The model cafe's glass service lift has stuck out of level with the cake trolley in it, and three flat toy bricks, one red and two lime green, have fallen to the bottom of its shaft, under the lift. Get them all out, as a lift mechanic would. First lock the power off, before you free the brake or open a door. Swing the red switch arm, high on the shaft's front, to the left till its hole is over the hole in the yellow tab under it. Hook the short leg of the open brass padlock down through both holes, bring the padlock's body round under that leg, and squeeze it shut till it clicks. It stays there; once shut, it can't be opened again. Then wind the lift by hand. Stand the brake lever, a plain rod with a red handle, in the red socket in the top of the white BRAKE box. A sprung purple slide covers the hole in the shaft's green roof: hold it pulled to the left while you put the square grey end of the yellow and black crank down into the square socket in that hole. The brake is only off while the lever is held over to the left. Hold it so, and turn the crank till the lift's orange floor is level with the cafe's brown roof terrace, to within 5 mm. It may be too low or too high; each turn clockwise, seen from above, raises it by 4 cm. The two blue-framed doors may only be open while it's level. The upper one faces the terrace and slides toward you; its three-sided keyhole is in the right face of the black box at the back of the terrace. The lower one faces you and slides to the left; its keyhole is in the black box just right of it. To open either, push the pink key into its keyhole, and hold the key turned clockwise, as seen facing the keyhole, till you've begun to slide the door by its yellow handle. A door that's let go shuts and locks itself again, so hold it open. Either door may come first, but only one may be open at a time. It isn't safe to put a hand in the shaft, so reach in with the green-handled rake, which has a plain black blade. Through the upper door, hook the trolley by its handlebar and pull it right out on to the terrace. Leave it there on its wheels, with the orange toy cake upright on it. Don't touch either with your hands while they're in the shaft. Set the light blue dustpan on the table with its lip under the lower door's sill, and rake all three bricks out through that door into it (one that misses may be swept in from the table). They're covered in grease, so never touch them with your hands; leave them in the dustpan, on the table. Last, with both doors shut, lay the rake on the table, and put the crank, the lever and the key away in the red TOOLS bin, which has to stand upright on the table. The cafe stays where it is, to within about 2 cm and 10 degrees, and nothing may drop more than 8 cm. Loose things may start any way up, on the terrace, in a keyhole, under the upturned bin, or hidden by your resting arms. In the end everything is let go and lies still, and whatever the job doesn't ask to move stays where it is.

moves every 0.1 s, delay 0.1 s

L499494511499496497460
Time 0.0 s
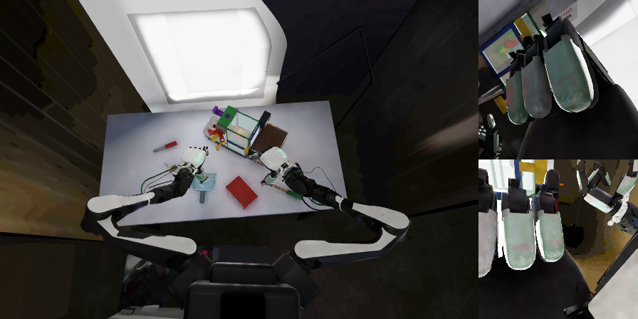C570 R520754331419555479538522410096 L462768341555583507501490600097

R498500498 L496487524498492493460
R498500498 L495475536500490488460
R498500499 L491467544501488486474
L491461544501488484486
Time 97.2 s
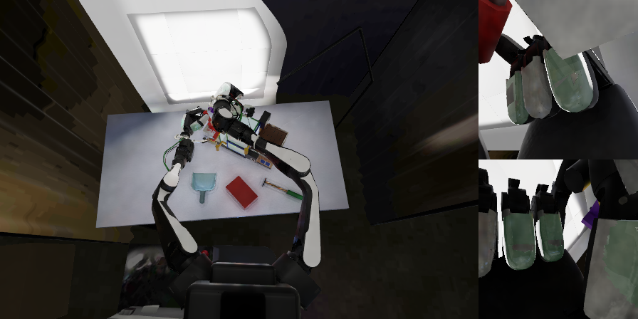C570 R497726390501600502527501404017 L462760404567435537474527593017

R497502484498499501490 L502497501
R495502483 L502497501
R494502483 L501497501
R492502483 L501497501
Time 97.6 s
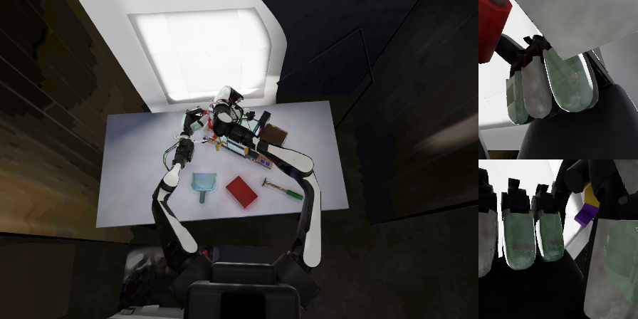C570 R497726385501600501527501404017 L462760404567435537474527593017

R490502485 L501497501
R488502486 L502497501
R485502488 L502497501
R482502489499498501490 L502498501
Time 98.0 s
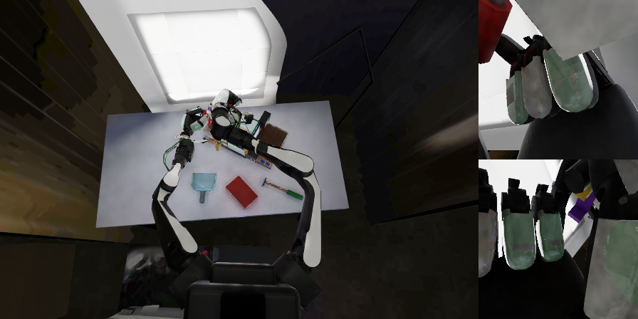C570 R495726382500600501526501404017 L462760404567435537474527593017

R479501490 L502498501
R478502490 L503498500
R475501490 L503498500
R473501490499497502490 L502498501
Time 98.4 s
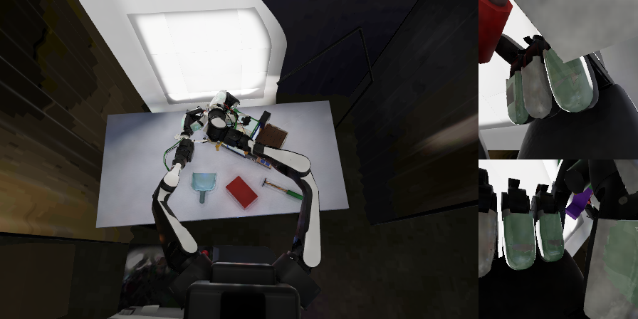C570 R493726380502600501525500403017 L462760404566435537474527593017

R471501492500497502490 L501497501
R471501495500496502490 L501497501
R471500500501496502490 L501498501
R473500504501496502490 L501497501
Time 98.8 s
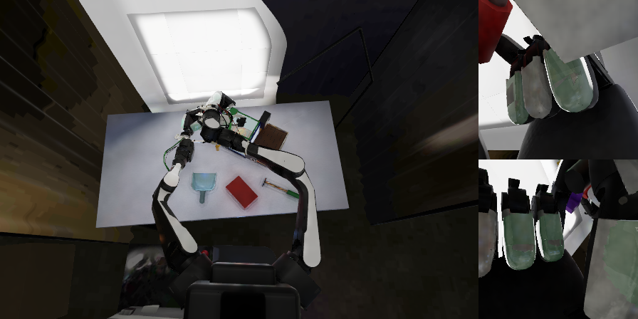C570 R488726379502600499524499403017 L462760404566435537474527593017

R476500508501496502490 L502498501
R481500511501497501490 L502498501
R486500513 L502498500
R489500514 L502498500
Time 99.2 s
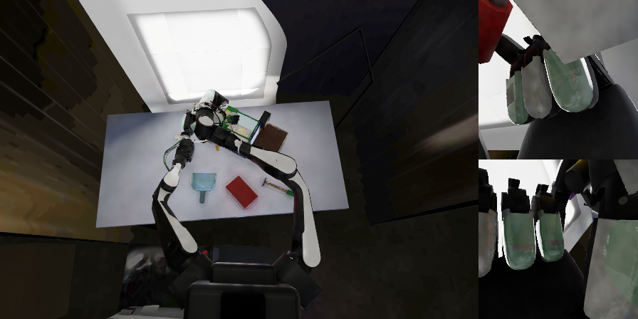C570 R481726381501600499527499404017 L462759404566435537474527593017

R493501514 L502498501
R496500515501501500490 L501497501
R499500515 L501498501
R501500515 L501497501
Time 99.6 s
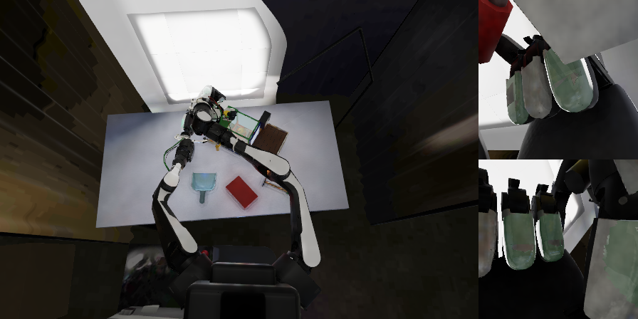C570 R479726386499600499527500404017 L462759404566435537474527593017

R504500515 L501498501
R505500515501502499490 L501498501
R507500515 L501498501
R508500514 L502498500
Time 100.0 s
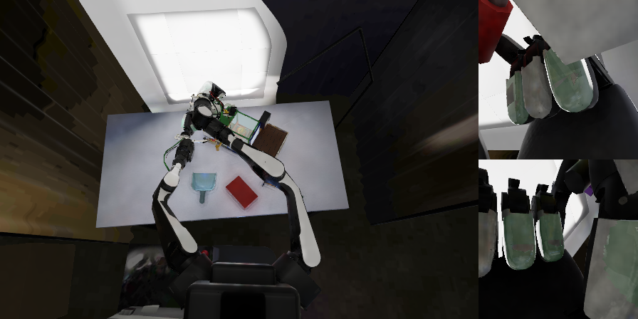C570 R479726391499600500527500404017 L462759404566435537474527593017

R509500513 L502498500
R511500512501501498490 L502498500
R514500510 L500497501
R516500508 L501498501
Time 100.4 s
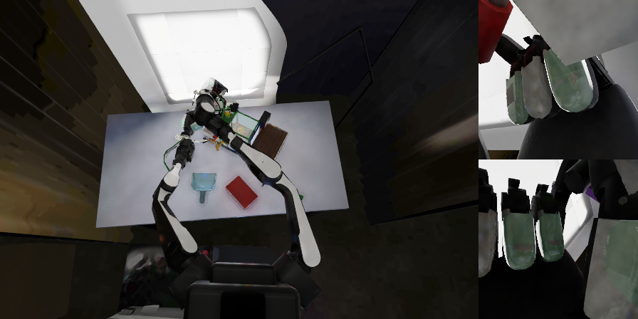C570 R481726395499600500526500403017 L462759404566435537474527593017

R519500508 L501498501
R523501510 L500497501
R526501510500503498490 L501498501
R527501509500503498490 L501498501
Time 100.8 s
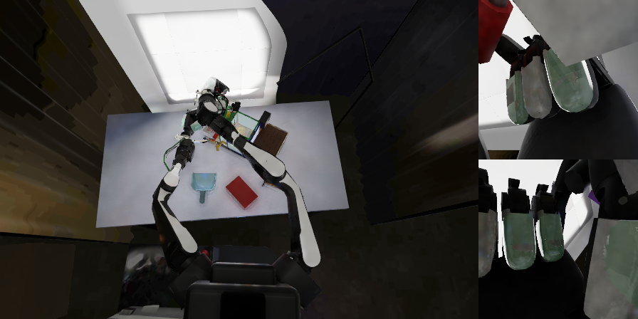C570 R483726396499600501528501404017 L462759404566435537474527593017

R526501507500503498490 L501498500
R527501505500503498490 L502498500
R524501501500503499490 L501498501
R522501498 L500498501
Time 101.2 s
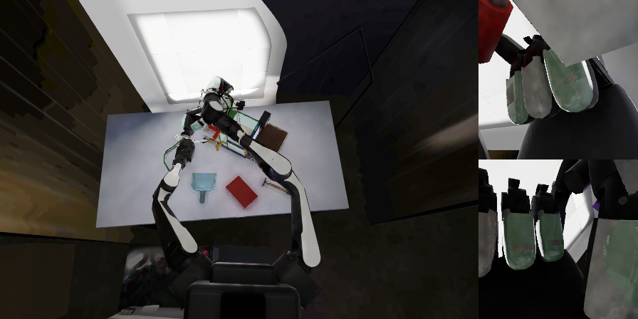C570 R487726397499600501529502404017 L462759404566435537474527593017

R521501496499503498490 L501498501
R519502494498503498490 L502498500
R516502493 L502498500
R514501492499502499490 L501498501
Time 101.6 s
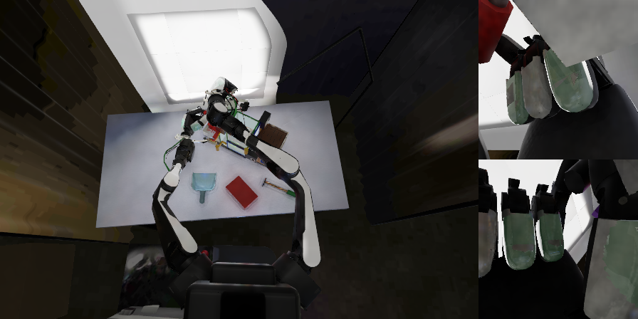C570 R491726396499600502528502404017 L462759404566435537474527593017

R510501494 L500498501
R507502496 L501497501
R505502497 L501498500
R504502497 L501498500
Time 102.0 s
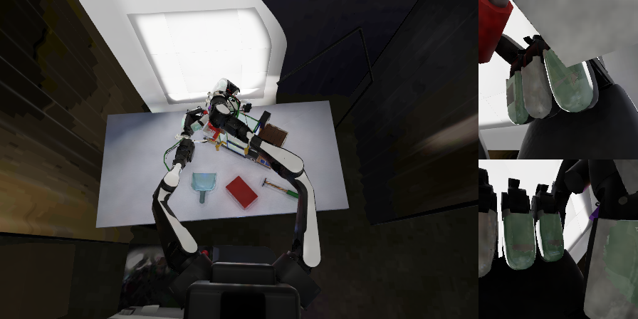C570 R493726394500600502528502404017 L462759404566435537475527593017

R504501498 L500498501
R504501498 L501498501
R504501498 L500497501
R503502498 L501498500
R503502497 L500498501
R503502497 L500498501
R504501498 L500498501
R504501498 L501498500
R504501498 L501498500
R504502498 L501498501
R504502498 L504496499502500502490
R503501498 L508495497504500506490
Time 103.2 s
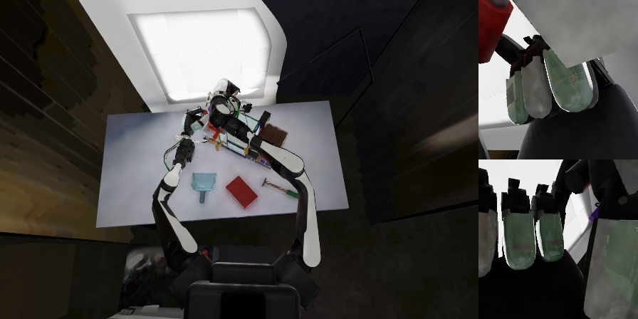C570 R494726394500600502528502404016 L462759404566435537474526593017

R502501498 L513494494506500510490
R502501499 L515493493507500513490
R502501499 L517494492507500514490
R502501498 L517495491507500514490
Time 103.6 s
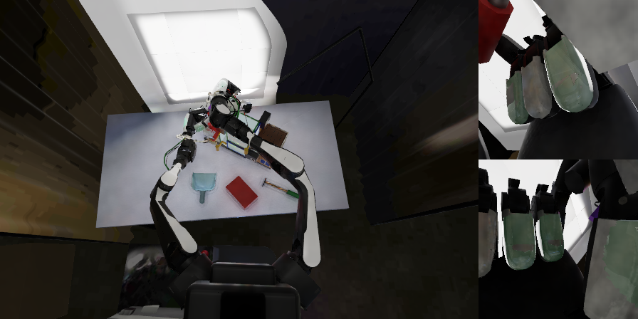C570 R494726394500600502528502404016 L467758402577444532471513595017

R502501498 L515495492507500511490
R502501498 L514496492506501509490
R502501499499501500532 L512495494505502505528
R502501499499501500532 L511496495503503501528
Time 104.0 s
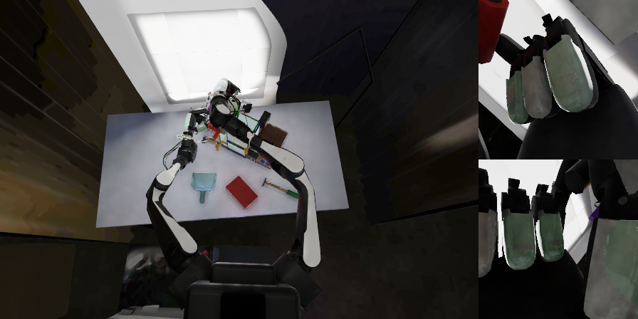C570 R494726394500600502528502404017 L469758401584455531467503594018

R502501499499501500523 L511496495502503500520
R499500500500499500514 L505501498500500500513
R498499501500499500509 L502502499500500500509
R499499501500499500507 L501502499500500500507
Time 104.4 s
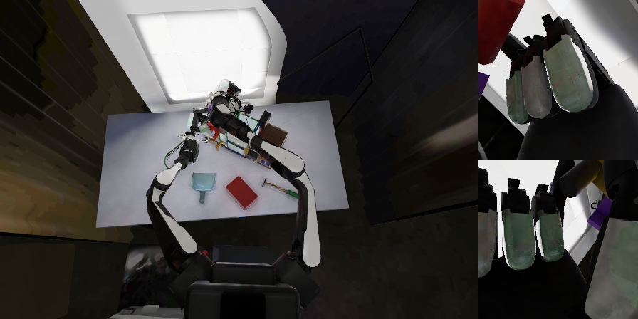C570 R495726393500600500526500403035 L473756399584453527469500595033

R498499501501499501506 L500502499500500501506
R498499501501499501506 L501502499500500501505
R498500501501499500505 L500502499500500501505
R497492500501499500505 L492500498500500500505
